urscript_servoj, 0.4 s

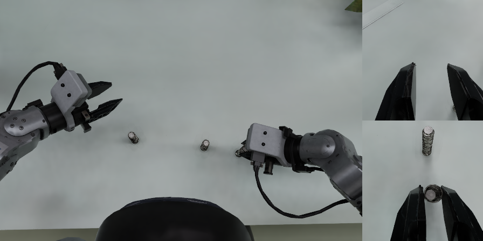R joints -12 -70 23 -28 31 27 45, 202 -123 71, 13 64 -76, 98 -21 0, 17. L joints -53 96 -72 -15 -74 -8 -24, 295 137 146, 52 -73 -44, -81 -58 1, 32. Camera 99 7 718, 24 0 -97, 0 -100 0
servoj([-0.2182, -1.2288, 0.3990, -0.4841, 0.5333, 0.4699, 0.7934]) # right
rq_move(201) # right
servoj([-0.9331, 1.6747, -1.2612, -0.2555, -1.2902, -0.1372, -0.4148]) # left
rq_move(152) # left

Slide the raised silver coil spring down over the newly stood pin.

servoj([-0.2089, -1.2022, 0.4243, -0.4596, 0.4982, 0.4449, 0.7783]) # right
rq_move(255) # right
rq_move(153) # left
